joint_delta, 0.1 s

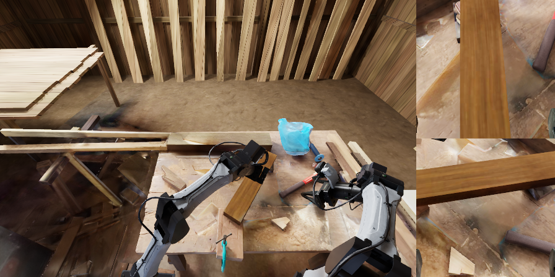R joints -34 88 88 -82 -49 -80, 303 -335 270, 50 57 -66, 75 -66 0, 95. L joints -48 125 131 -55 -7 -13, 394 -129 244, 52 -39 -76, -55 -83 6, 97. Camera -81 28 899, 70 5 -71, 6 -100 -1

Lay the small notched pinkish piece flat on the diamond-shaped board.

L496468448452473517501
